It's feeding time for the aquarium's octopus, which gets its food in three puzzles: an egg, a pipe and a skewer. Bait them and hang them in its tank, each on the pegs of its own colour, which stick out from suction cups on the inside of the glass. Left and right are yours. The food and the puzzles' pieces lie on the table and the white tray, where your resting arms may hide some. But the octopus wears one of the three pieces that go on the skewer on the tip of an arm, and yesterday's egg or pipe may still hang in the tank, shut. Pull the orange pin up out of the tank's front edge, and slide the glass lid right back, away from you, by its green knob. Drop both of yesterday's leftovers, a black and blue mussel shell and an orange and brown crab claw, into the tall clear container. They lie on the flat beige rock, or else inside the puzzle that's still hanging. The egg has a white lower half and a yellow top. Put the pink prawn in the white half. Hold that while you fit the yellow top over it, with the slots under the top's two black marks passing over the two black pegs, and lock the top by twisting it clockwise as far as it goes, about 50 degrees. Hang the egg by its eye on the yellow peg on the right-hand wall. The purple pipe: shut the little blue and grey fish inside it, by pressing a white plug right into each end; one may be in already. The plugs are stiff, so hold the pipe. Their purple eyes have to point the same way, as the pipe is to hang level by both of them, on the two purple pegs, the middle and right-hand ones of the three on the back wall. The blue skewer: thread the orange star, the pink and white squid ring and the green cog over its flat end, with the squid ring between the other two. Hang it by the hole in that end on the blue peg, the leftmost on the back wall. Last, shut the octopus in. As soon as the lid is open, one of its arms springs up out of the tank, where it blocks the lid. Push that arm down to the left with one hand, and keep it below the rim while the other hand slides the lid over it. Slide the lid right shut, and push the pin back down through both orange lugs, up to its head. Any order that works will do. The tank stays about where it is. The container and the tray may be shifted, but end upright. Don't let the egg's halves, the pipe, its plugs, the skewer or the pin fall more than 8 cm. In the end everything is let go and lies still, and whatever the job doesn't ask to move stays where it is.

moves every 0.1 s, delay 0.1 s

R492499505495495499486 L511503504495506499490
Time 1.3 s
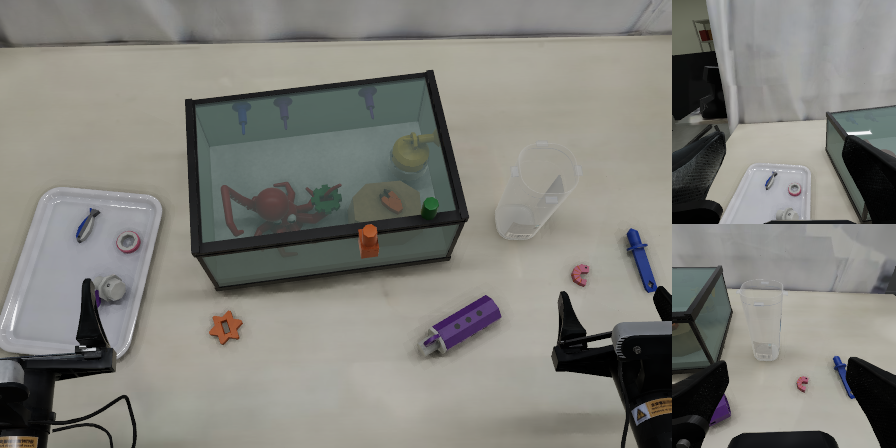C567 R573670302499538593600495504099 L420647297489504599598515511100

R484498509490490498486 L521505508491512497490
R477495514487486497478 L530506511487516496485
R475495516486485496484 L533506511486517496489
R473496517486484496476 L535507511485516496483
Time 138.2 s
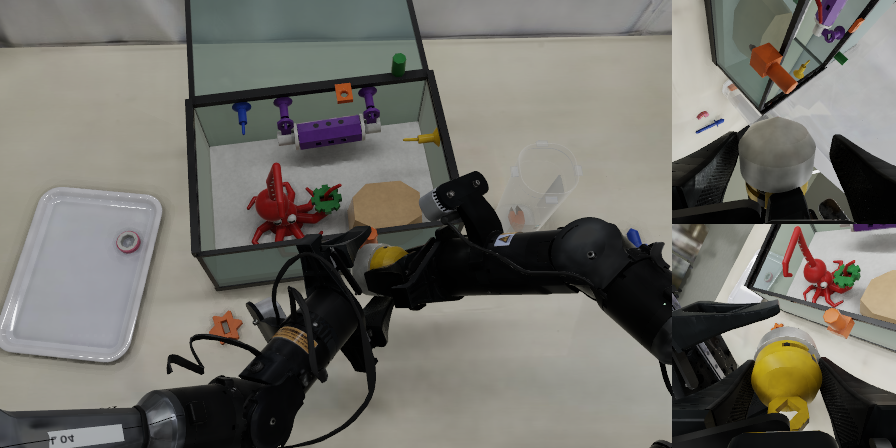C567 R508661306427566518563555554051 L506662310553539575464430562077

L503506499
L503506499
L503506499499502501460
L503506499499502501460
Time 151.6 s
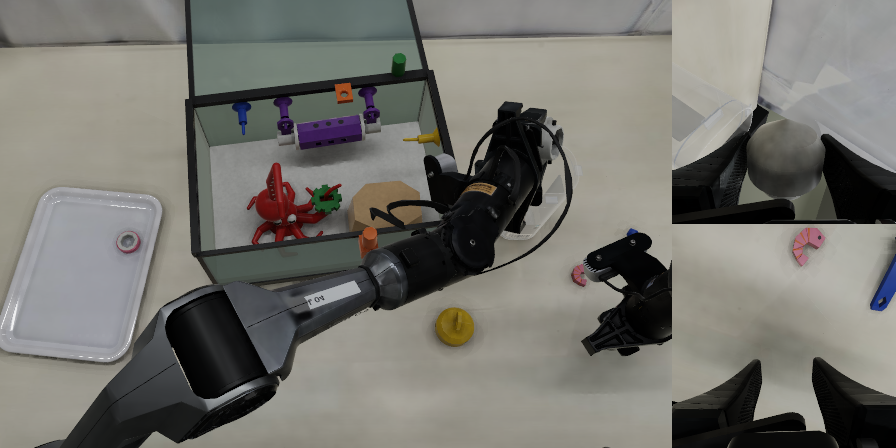C567 R588700298503600500592497538042 L556661350556531577481414548058

R518496507505512501500 L503498501
R517498507504509500500 L502499500
R517499507503508500500
R515500506502506500500
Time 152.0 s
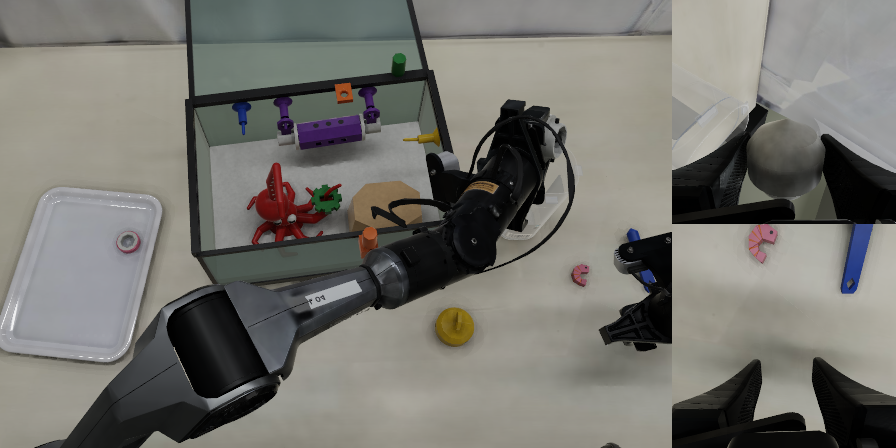C567 R594699299503600502597497524042 L557660350556530577481414547058

R513501505502505500500
R511500505502504500500
R511500505502504500500
R511500506502504500500
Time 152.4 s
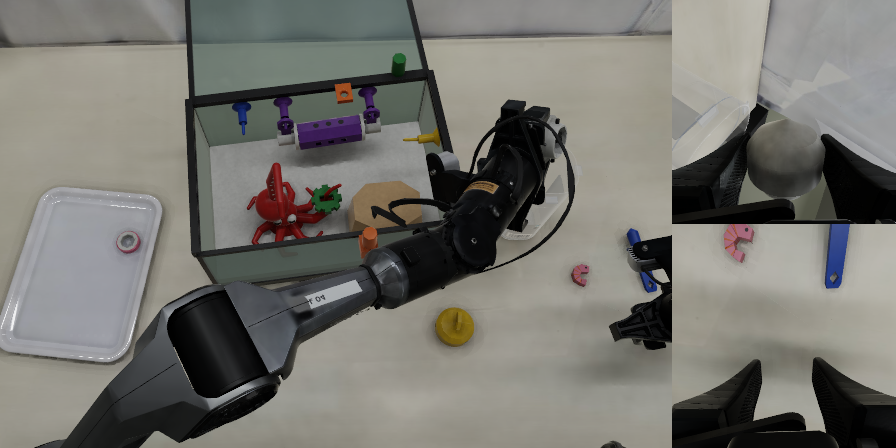C567 R598700299503600502598496519042 L557660350556530577481414547058

R510500506502504500500
R507499505502502500500
R505498505
R503498505
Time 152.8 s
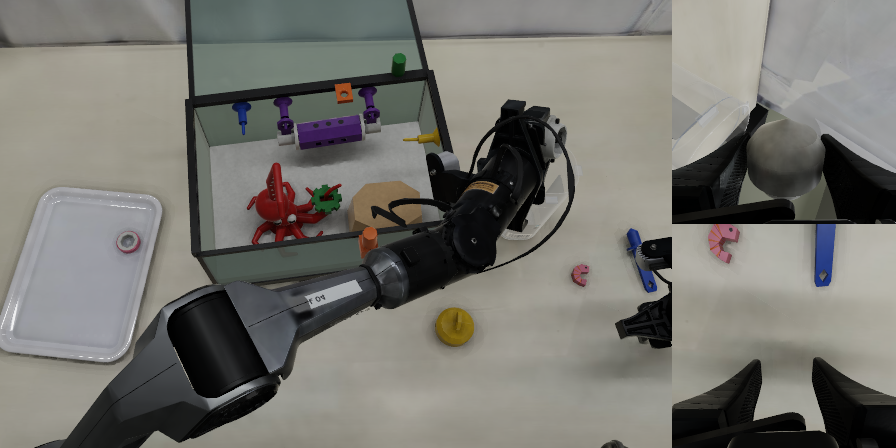C567 R600701299503600502599496516042 L557660350556530577481414547058

R503498505
R503498505
R503498505
R502498504
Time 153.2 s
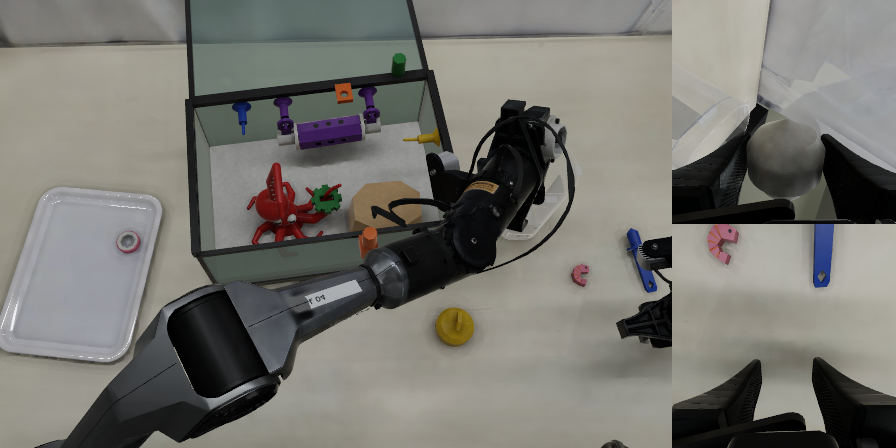C567 R600701300503600503599496516042 L557660350556530577481414547058

R501499503
hold
hold
hold
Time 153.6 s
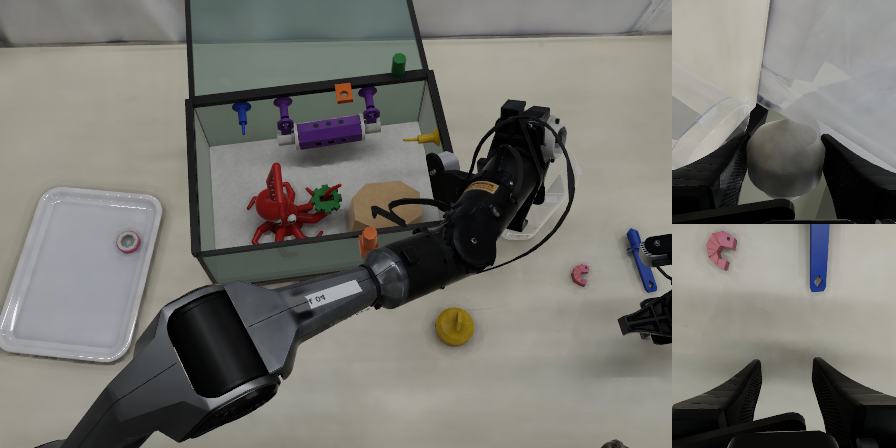C567 R600700300503600504599496516042 L557660350556530577481414547058

hold
L500499501504500506490
L499499501509499513490
L498499502512499517490
L496499502514498519490
L498499500514499519490
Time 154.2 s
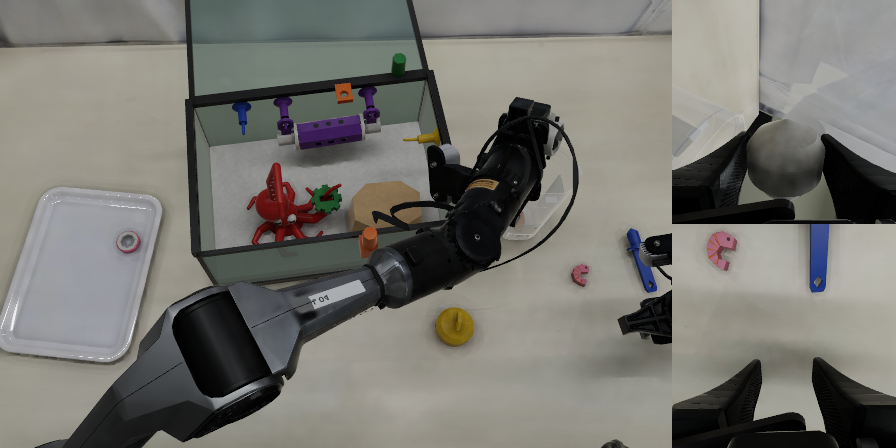C567 R600700301503600504599496516042 L556660351552531580493408540058

L499500499515499520490
L500499498515499519490
L499498498514498519490
L500496498514498519490
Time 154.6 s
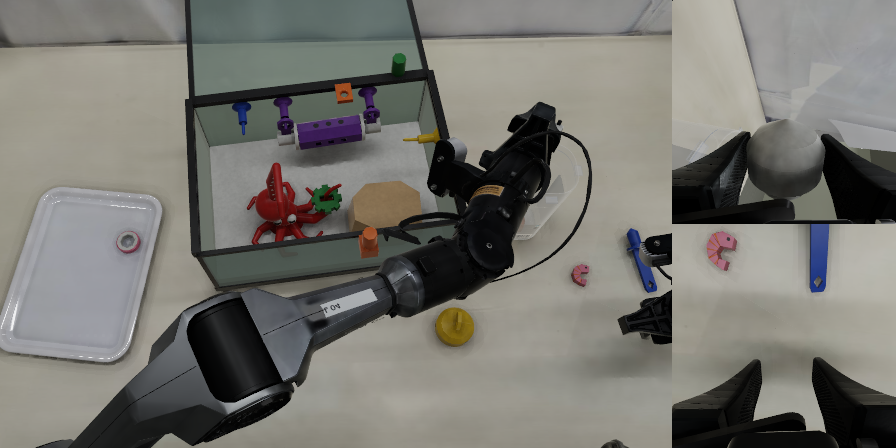C567 R601700301503600504599496516042 L556660351546529584514404525058

L500495498514499520490
L500495497515499520490
L501496497515499520490
L502496497514499519490
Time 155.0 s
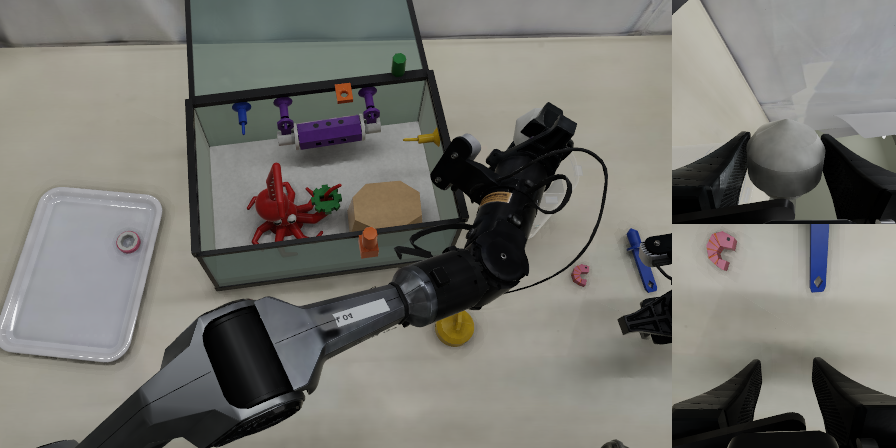C567 R601700301503600504599496516042 L556659351539525588534407511058

L503496497515500520490
L503495496515500520490
L503495496516500520490
L504495495516500520490
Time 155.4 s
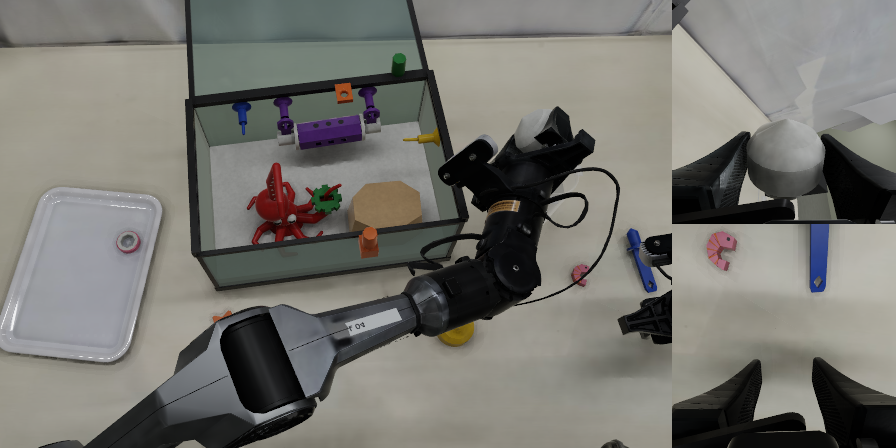C567 R601700301503600504599496516042 L556659351535521591554416499058

L505496495516500520490
L505496495516500520490
L505497495516500521490
L505497494516500521490
